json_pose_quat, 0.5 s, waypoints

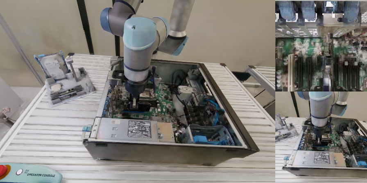R 442 -104 77, -3 0 -100, -100 7 3, 15. Camera 747 -131 484, -69 8 -72, 4 100 8
{"arm": {"position": [0.442, -0.104, 0.077], "rotation": [0.010, 0.683, -0.730, -0.010], "gripper": 0.015}}

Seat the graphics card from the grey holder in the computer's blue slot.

{"arm": {"position": [0.442, -0.105, 0.072], "rotation": [0.010, 0.683, -0.731, -0.010], "gripper": 0.000}}
